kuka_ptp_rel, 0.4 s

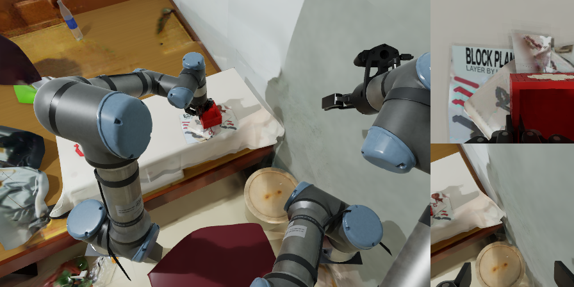R joints 59 -145 115 -84 -74 -28, 265 -317 428, 48 3 -87, 1 -100 -3, 87. L joints -107 -111 -107 -52 90 -41, 498 106 66, 0 0 -100, 40 -92 0, 7. Camera -169 0 963, 51 3 -86, 3 -100 -2

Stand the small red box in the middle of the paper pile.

L: PTP_REL {A1 0.00, A2 -0.29, A3 -0.21, A4 0.52, A5 0.00, A6 0.00}
L: GRIP(0.3)
